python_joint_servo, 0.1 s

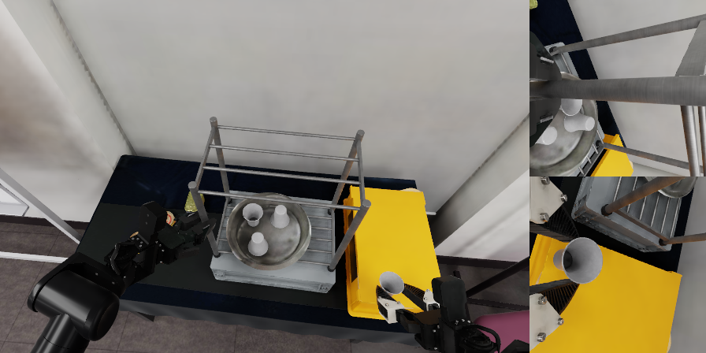R joints -37 -90 85 -126 -82 9 -25, 413 -310 202, 61 16 -78, 26 -97 0, 54. L joints 13 33 0 -126 25 45 -17, 493 192 349, 74 -47 -47, -53 -85 0, 18. Camera 152 3 1051, 57 7 -82, 12 -99 0
right.servo_j([-0.637, -1.574, 1.478, -2.197, -1.430, 0.156, -0.429])
right.gripper.move(0.054)
left.servo_j([0.220, 0.569, 0.003, -2.197, 0.439, 0.786, -0.305])
left.gripper.move(0.018)

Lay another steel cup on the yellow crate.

right.servo_j([-0.641, -1.572, 1.474, -2.192, -1.433, 0.161, -0.423])
right.gripper.move(0.012)
left.gripper.move(0.000)
